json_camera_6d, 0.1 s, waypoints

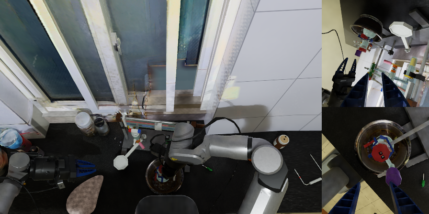R 42 273 1080, -11 52 84, 59 -65 48, 49. L -287 256 1093, 86 10 49, -36 -57 74, 20. Camera 1316, -2 -45 -89
{"right": {"position": [0.042, 0.273, 1.080], "rotation": [-0.797, -0.555, 0.238, 0.593, -0.646, 0.480], "gripper": 0.049}, "left": {"position": [-0.287, 0.256, 1.093], "rotation": [-0.355, 0.815, 0.458, -0.356, -0.570, 0.740], "gripper": 0.020}}

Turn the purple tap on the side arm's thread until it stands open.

{"right": {"position": [0.052, 0.266, 1.084], "rotation": [-0.779, -0.566, 0.271, 0.624, -0.655, 0.425], "gripper": 0.050}, "left": {"position": [-0.288, 0.256, 1.093], "rotation": [-0.355, 0.815, 0.458, -0.356, -0.570, 0.740], "gripper": 0.021}}
